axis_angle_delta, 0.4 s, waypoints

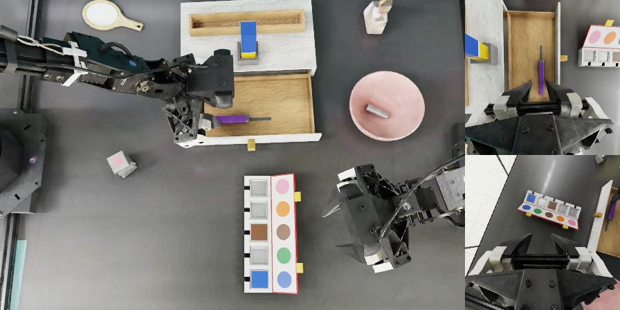R -110 -147 89, -20 58 -79, 94 33 1, 46. L 102 58 31, 4 -47 -88, -100 -8 0, 35. Camera -164 -9 804, 23 4 -97, 3 -100 -4

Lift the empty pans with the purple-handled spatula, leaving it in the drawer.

right position: 0.0 0.0 0.0; rotation: -0.36 0.04 -0.93 0.1; gripper: 4.7
left position: -0.4 -0.5 -0.5; rotation: -0.14 -0.26 -0.96 1.1; gripper: 3.6
